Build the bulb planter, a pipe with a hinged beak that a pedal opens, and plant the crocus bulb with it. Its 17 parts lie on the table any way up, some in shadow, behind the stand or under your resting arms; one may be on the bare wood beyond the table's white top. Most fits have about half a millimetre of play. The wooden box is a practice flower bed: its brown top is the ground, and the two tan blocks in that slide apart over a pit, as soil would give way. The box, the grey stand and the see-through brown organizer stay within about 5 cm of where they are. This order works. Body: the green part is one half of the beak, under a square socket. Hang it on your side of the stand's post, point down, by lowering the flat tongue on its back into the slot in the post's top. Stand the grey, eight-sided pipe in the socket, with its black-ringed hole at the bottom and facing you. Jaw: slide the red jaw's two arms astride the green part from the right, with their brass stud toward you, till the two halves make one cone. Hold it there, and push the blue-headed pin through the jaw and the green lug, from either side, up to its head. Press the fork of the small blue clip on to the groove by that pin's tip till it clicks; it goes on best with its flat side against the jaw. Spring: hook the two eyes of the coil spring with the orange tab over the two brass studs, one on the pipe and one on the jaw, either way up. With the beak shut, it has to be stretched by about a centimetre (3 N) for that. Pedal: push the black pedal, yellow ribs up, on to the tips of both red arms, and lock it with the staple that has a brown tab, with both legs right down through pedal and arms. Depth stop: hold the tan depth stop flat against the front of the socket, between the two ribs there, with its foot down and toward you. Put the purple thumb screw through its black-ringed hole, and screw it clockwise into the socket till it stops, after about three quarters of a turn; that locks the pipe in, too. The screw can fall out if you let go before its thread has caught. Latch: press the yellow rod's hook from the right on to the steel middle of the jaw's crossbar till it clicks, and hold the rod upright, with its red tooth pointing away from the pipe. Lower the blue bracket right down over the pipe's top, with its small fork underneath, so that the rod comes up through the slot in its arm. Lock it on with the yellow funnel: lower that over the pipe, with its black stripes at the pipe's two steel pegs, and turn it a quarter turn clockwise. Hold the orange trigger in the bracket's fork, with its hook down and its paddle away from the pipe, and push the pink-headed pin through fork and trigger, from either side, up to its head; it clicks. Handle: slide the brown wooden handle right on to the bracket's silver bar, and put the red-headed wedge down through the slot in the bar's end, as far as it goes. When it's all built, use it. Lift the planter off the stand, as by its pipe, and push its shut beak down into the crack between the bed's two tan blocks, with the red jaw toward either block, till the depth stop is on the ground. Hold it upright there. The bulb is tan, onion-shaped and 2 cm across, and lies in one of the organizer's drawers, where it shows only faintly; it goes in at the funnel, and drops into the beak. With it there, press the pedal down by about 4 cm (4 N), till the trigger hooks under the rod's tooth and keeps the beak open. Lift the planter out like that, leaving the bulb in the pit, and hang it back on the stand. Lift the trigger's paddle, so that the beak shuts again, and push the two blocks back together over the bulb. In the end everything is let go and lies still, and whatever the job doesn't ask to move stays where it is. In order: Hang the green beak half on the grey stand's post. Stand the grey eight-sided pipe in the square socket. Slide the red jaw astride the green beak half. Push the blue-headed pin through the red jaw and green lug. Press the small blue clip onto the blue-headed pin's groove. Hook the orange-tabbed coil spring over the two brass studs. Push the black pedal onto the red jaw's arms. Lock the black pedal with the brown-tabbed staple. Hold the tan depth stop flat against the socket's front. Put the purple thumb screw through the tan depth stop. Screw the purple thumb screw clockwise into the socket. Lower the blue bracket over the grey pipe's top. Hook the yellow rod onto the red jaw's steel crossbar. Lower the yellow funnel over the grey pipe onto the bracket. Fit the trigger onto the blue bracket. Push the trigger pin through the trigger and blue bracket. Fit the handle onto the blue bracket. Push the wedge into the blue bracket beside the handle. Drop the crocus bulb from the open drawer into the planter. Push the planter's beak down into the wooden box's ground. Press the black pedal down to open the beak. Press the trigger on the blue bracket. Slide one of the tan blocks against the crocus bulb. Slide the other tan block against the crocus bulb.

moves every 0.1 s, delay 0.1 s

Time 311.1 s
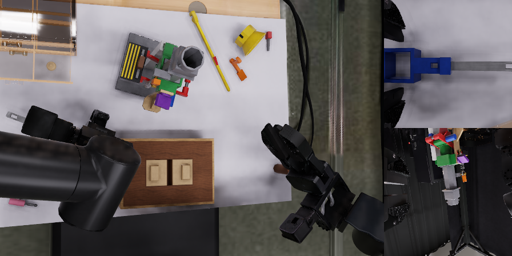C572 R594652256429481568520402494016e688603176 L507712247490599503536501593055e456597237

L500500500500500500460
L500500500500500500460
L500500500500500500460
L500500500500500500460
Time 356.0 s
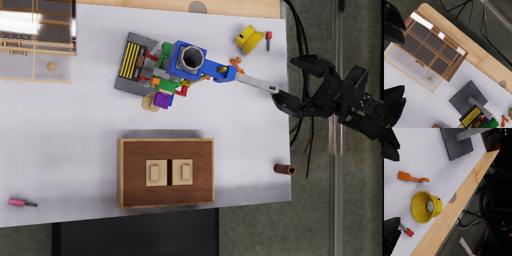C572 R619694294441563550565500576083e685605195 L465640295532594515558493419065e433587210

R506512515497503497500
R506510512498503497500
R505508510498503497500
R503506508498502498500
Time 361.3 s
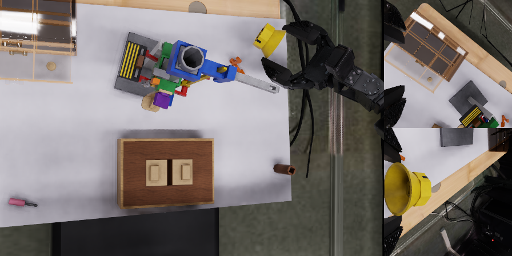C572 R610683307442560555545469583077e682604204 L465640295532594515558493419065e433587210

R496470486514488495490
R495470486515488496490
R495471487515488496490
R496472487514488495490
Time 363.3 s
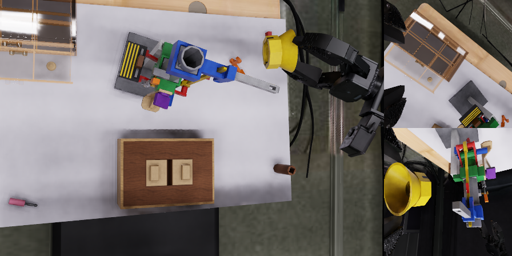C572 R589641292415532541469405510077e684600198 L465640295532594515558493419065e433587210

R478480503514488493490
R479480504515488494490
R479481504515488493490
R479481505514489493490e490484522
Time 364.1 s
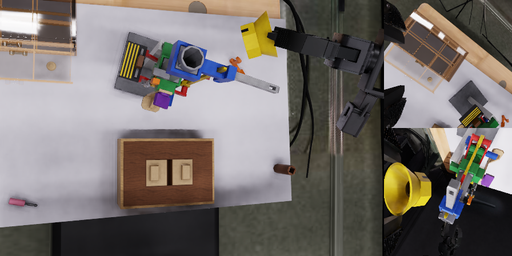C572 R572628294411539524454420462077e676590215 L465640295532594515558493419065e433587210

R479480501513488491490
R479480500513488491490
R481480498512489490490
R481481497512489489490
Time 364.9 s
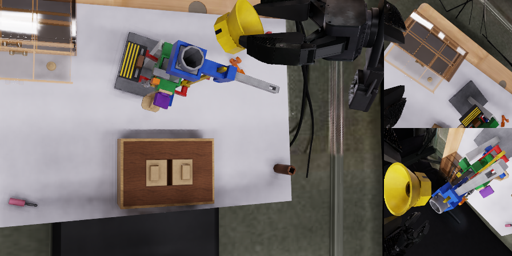C572 R557618291421560512453453425077e662575227 L465640295532594515558493419065e433587210

R483490491511489487490
R484492491511489487490
R484492491511490487490
R485493491510490487490
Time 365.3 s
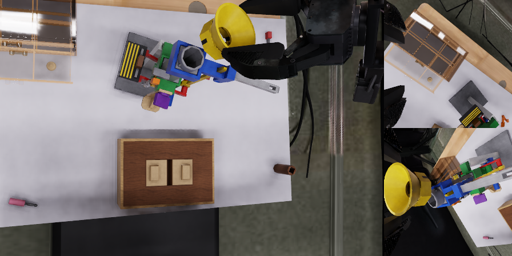C572 R551616287431572511459474413077e653567230 L465640295532594515558493419065e433587210

R485495490510490486490
R484497489510490486490
R486499490509491487490
R488500491508492488490e476479497
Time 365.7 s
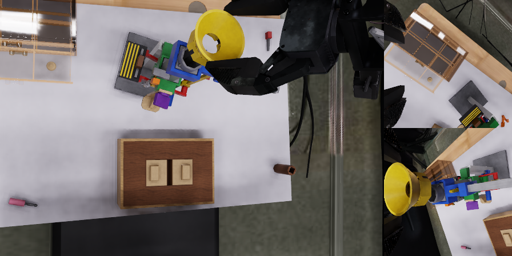C572 R545615283445582513468493405077e644559232 L465640295532594515558493419065e433587210

R492501493506494491490e481482496
R496504496504496494490
R499506499502498497490
R499507499
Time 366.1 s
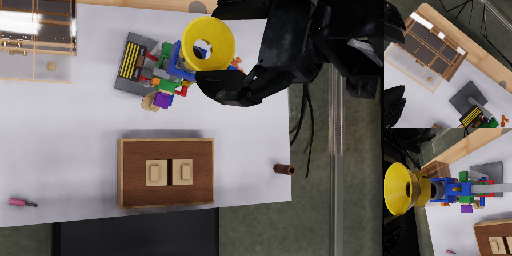C572 R543617282451586515473502404077e638554231 L465640295532594515558493419065e433587210

R499508499501499499490
R499509499
R499506499501499499490
R500503499
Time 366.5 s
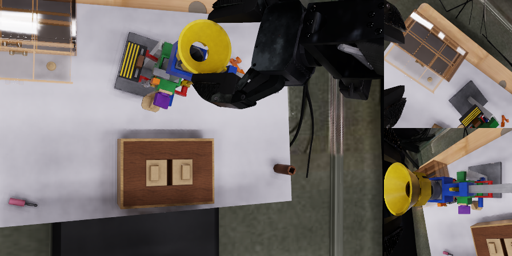C572 R543619281452586515474503403077e638555232 L465640295532594515558493419065e433587210

hold
hold
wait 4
R500503500
R501506500
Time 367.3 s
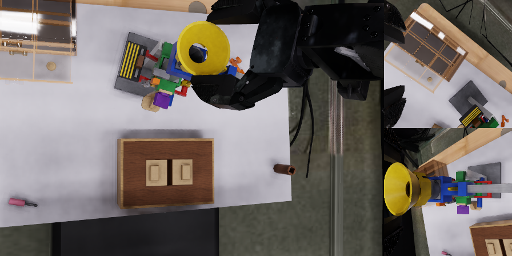C572 R542620281452586516475504403077e638555232 L465640295532594515558493419065e433587210

R502507499
R501505499
R500502499
hold
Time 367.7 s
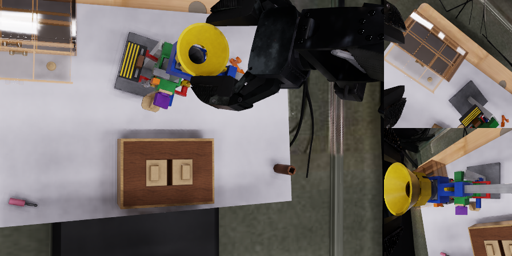C572 R543621281452586516475504403077e639556232 L465640295532594515558493419065e433587210

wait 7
R500502500
R500505500500501501490
R500506500
R500506500
R500503500
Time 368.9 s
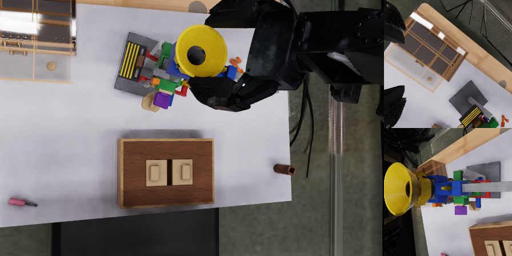C572 R543623281452586516474503404077e640557232 L465640295532594515558493419065e433587210

hold
hold
hold
R500503501
R500506501
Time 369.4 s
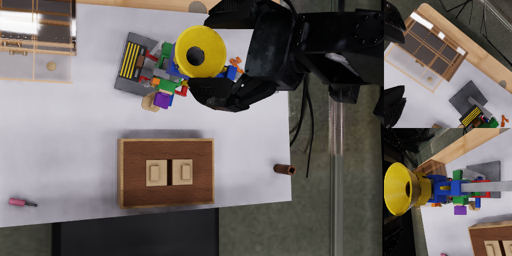C572 R543624281451586516474503404077e640557233 L465640295532594515558493419065e433587210

R500507500
R500507500
R500507500
R500506500
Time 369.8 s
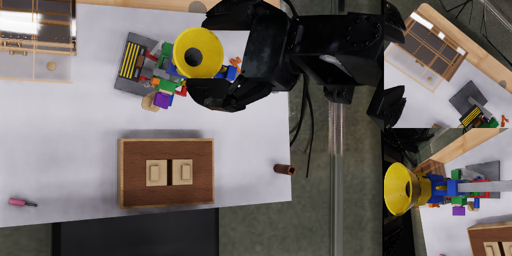C572 R543627281452586516474503404077e640558233 L465640295532594515558493419065e433587210

R500503500
hold
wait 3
R500501501500508500490
R500501502500515500490
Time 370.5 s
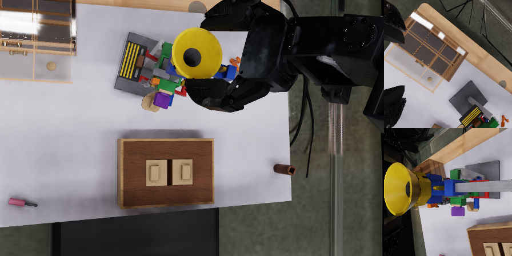C572 R542627282452586519469503405077e640558233 L465640295532594515558493419065e433587210

R501501501499518499490
R502500501499518499490
R502500501500518500490
R503501501501518500490
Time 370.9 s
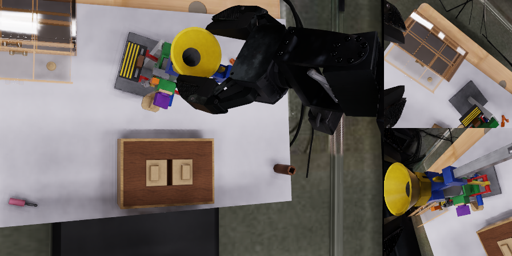C572 R543627282458586530445502417077e639555232 L465640295532594515558493419065e433587210

R503501501500518500490
R502501500500518500490
R502501500500518500490
R502501500500518500490
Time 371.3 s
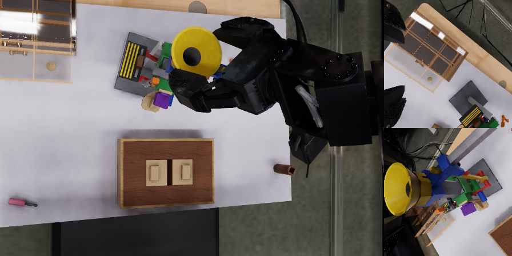C572 R543627283467585540424501435077e638552229 L465640295532594515558493419065e433587210

R502501500500518500490
R502500499501518500490e490488493
R501500498501518500490e488488493
R501500499500518500490
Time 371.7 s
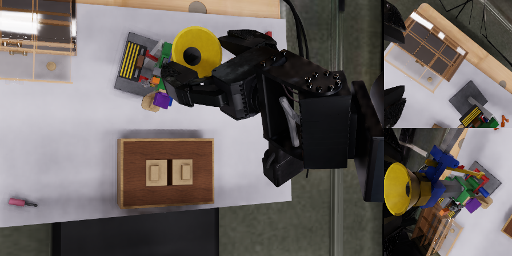C572 R544627283478585548409501458077e635549228 L465640295532594515558493419065e433587210

R501500499500518500490
R502500499500518500490
R501500498500517500490
R501500499500517500490
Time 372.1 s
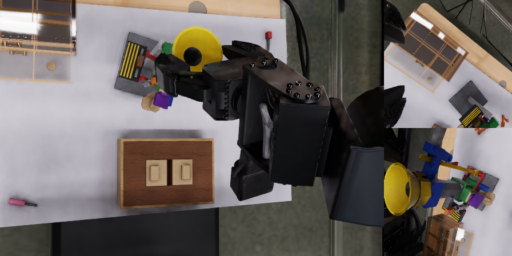C572 R545627284491585552401500484077e629546227 L465640295532594515558493419065e433587210

R500500498500518500490
R500500498500518500490
R500500498501518500490
R500500498500518500490
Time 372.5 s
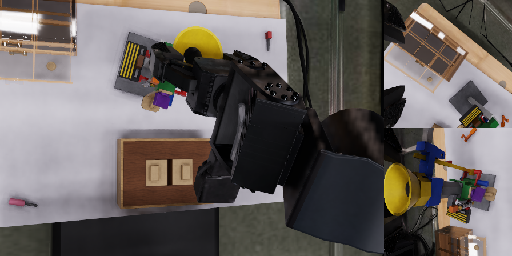C572 R546627284505585553401499511077e621545228 L465640295532594515558493419065e433587210

R500500498500518501490e482504507
R501500498500518501490e483507509
R499500498500510501490
R498500499
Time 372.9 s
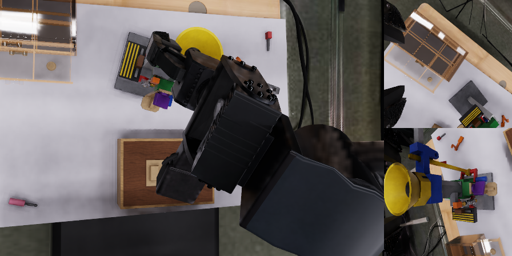C572 R547627283516585551405498532077e615545229 L465640295532594515558493419065e433587210

hold
hold
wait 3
R499500499499500500514
R499500499500500500507
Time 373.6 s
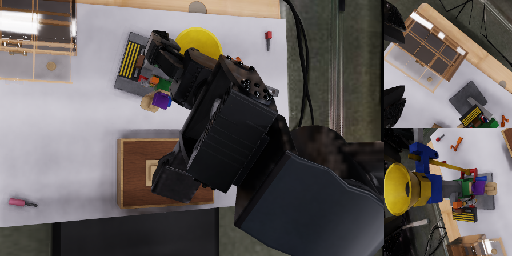C572 R546627283516585550405498532077e614545229 L465640295532594515558493419065e433587210

R499500499500500500506
hold
hold
hold
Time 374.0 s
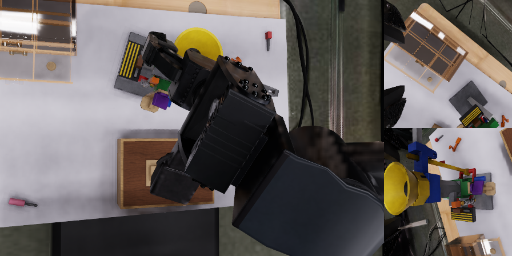C572 R546627283516585550405499533082e614545229 L465640295532594515558493419065e433587210

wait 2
R500491497
R499484494
R496475488
R494470485
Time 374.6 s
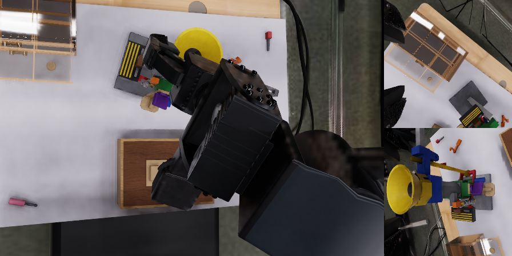C572 R546623280517585550406499533082e615544228 L465640295532594515558493419065e433587210

R495479491e504498497
R498492498e504502502
hold
hold
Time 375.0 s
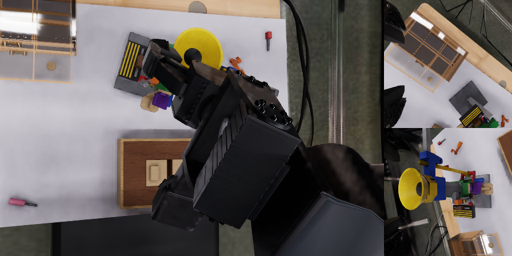C572 R545617278516585550405499532082e616543227 L465640295532594515558493419065e433587210

hold
hold
R514497505498503505460
R527495509496506510460
R529495510496507510460
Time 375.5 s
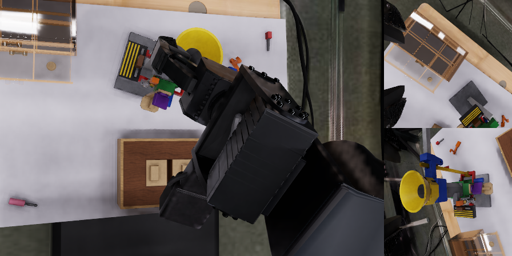C572 R550616280512587548407492537066e623544226 L465640295532594515558493419065e433587210

R530500507496507510466
R533502508495507511483
R528503507495507509492
R526509506495507510500
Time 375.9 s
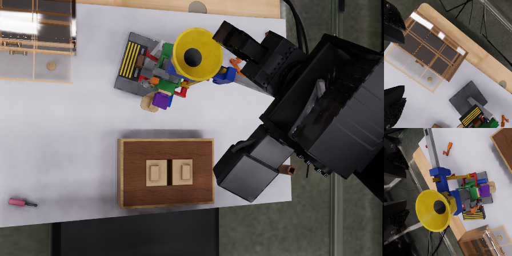C572 R562616283504591541413482546034e639549225 L465640295532594515558493419065e433587210

R529513506494507512500
R525512505495506509500
R522516503495506509500
R524520503494507512500
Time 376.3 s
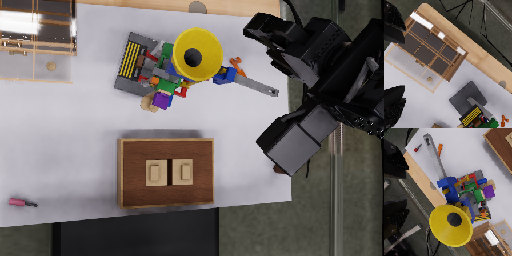C572 R571620286493593536421473555033e652556223 L465640295532594515558493419065e433587210

R522518503495506509500
R520520502495506509500
R523523502495507512500
R521520502495506510500
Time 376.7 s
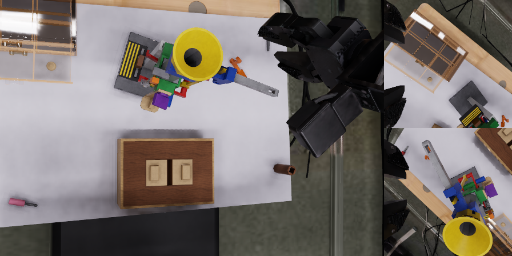C572 R580627288481593531432465565033e662564220 L465640295532594515558493419065e433587210

R518520499495506510500
R520523500495508513500
R517519499496507509500
R515520497496506509500
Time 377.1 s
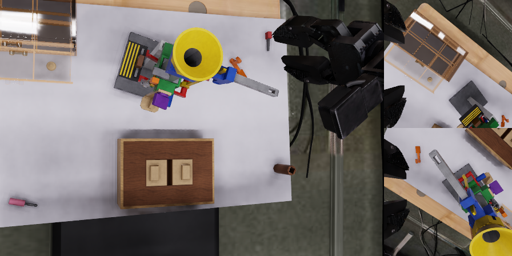C572 R588635288471592527444460573033e672575214 L465640295532594515558493419065e433587210

R516524498496508513500
R522532497494511516500
R520532495495511515500
R518531495495511515500
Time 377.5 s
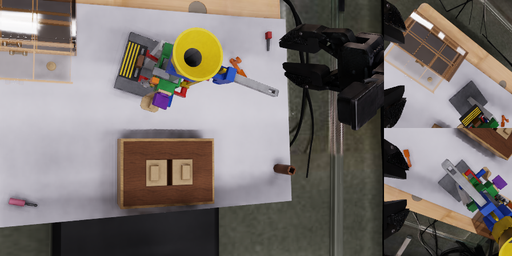C572 R595645288456586528463455581033e680585206 L465640295532594515558493419065e433587210

R516531494495511515500
R516531495495512515500
R515532495495512515500
R513532495495512514500
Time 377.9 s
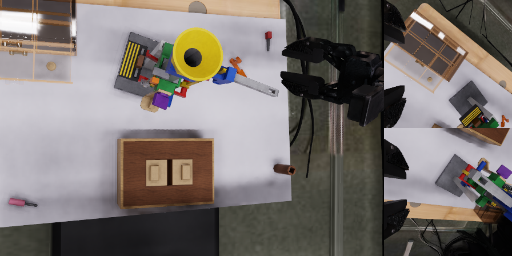C572 R601656287443576531487454588033e685595196 L465640295532594515558493419065e433587210

R514532496495513514500
R512531496495513514500
R512532496495513514500
R510532496495513514500
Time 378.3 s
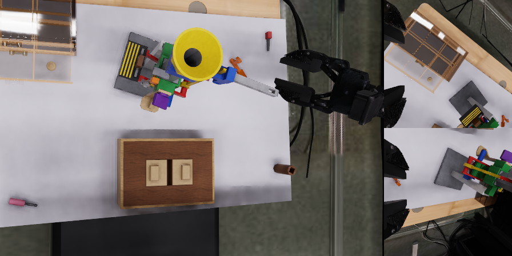C572 R605667286435566538512460591033e687601189 L465640295532594515558493419065e433587210

R511533497495514514500
R510534497496514513500
R509534497496514512500
R507534497495514512500
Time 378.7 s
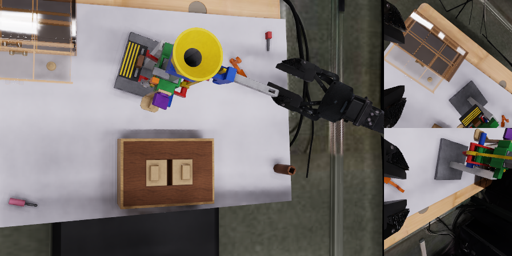C572 R609679286432555549538469587033e687604187 L465640295532594515558493419065e433587210

R506534498495514513500
R506535497495514512500
R506537497495514511500
R503524496497508507500
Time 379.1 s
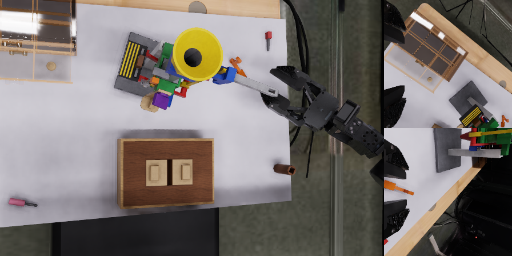C572 R610690287434545560560482578033e686606192 L465640295532594515558493419065e433587210

R503522496497507506500
R503519500497509507500
R502523497497509506500
R502515497498505503500
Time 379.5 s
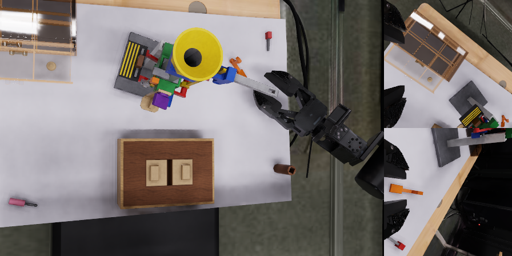C572 R611698286438541566570491571033e684608199 L465640295532594515558493419065e433587210

R501512497498504503500
R501510501499505504500
R500511499499504503500e495505514
R501510499499504503500
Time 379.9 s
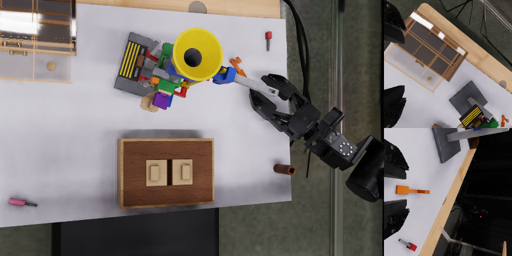C572 R611702286440540569574496567033e682611203 L465640295532594515558493419065e433587210

R502509500499503503500
R502509500499503502500
R502509500499504502500
R500505500499503502500
